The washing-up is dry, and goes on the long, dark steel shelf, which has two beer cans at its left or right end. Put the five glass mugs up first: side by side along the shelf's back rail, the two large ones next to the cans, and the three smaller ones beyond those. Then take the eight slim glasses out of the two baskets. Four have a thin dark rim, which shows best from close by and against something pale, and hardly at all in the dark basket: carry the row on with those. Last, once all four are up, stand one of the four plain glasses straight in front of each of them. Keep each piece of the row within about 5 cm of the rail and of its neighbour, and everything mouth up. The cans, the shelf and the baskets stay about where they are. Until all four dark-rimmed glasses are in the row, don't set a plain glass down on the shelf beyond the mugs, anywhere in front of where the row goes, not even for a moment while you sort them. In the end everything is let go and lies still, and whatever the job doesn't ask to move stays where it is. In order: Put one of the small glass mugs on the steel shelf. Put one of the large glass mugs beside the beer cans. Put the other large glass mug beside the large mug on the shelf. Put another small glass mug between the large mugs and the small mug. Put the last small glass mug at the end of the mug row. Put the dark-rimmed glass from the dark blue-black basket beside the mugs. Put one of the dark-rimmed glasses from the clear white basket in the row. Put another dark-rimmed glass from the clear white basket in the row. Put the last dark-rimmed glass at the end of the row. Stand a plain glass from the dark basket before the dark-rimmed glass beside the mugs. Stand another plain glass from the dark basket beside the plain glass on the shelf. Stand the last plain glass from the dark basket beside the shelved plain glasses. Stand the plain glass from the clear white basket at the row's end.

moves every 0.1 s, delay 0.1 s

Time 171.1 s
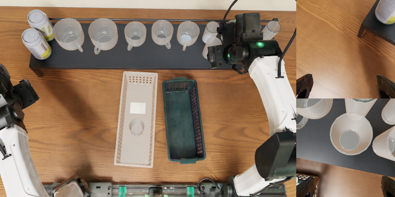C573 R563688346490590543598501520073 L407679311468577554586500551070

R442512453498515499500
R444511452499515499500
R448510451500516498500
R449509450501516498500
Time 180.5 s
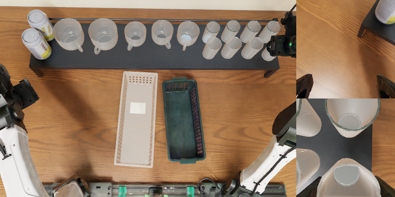C573 R620693359499590543600500503053 L407679311468577554586500551070

R501513507
R501510507
R500510505
R500509502498500501514
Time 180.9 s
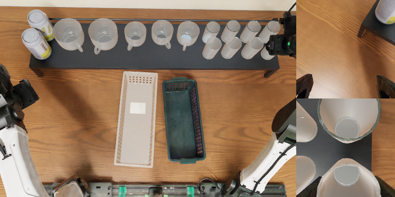C573 R621696361499590544600499503053 L407679311468577554586500551070

R499507500498500501510
R502495497500501500506
R504481495503502499500
R504477492503502499500
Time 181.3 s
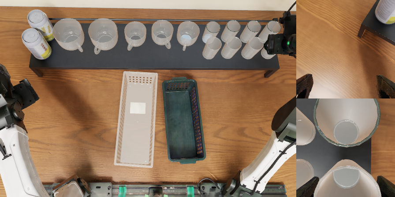C573 R621697362499590544600499503063 L407679311468577554586500551070

R503473488503501499500
R501462479503501499500
R502451470
R498452463503502499500
R493460459503502499500
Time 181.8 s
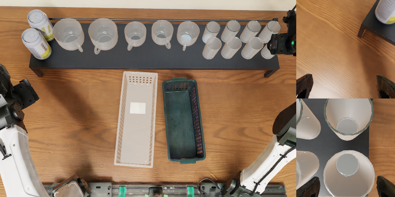C573 R621689358500589546600499503063 L407679311468577554586500551070

R479477449503504500500
R470490443504506501500
R461497435506509502507
R454500432508511503507
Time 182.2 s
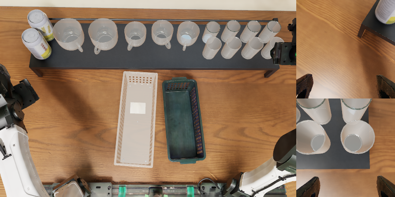C573 R615681345503585552600497500065 L407679311468577554586500551070

R450502429508513503500
R452505429507515503500
R462506437505514503500
R471506446503513502500
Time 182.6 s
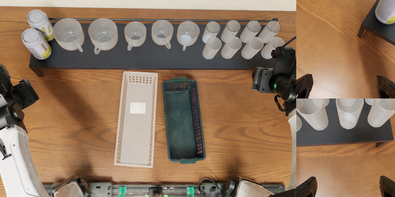C573 R596679324505578562600499494069 L407679311468577554586500551070

R484507461500511501500
R491510470498509501500
R500513479496508501500
R502515483495507500500
